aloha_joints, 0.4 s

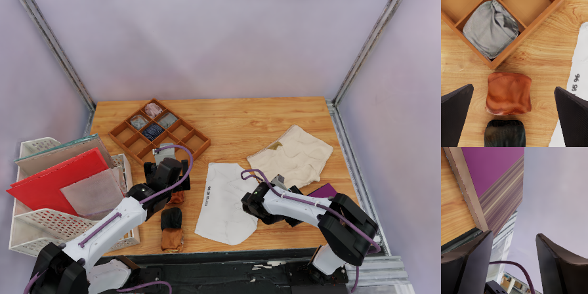R joints 49 94 52 -84 51 43, 172 -292 124, 34 -79 -50, 21 -46 86, 50. L joints -34 72 47 -21 -26 -26, 304 172 138, 75 1 -66, 3 -100 3, 86. Camera -90 32 979, 52 -4 -85, -4 -100 2
[-0.597, 1.265, 0.827, -0.368, -0.449, -0.451, 0.98, 0.849, 1.647, 0.911, -1.474, 0.890, 0.745, 0.57]

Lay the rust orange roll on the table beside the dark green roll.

[-0.503, 1.260, 1.001, -0.570, -0.384, -0.348, 0.98, 0.849, 1.647, 0.911, -1.474, 0.890, 0.745, 0.57]
